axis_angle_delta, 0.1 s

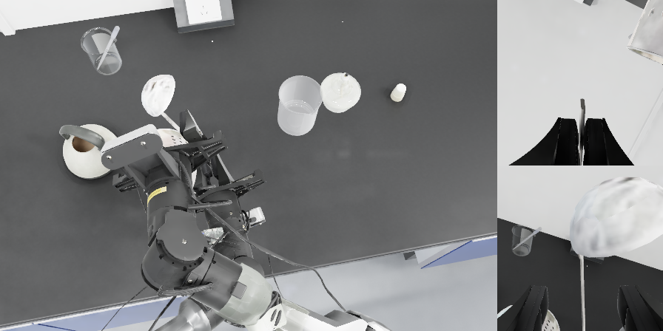R 424 1 387, 93 -3 -36, 10 -93 34, 45. L 426 -49 248, 99 7 -11, -11 94 -33, 3. Camera 98 -55 990, 38 -7 -92, -19 -98 0

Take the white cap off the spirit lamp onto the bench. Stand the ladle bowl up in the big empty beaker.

right position: 0.9 0.0 -0.2; rotation: 0.77 0.24 0.60 0.8; gripper: 4.5
left position: 0.0 0.0 0.0; rotation: 0.21 -0.02 0.98 0.1; gripper: 0.0
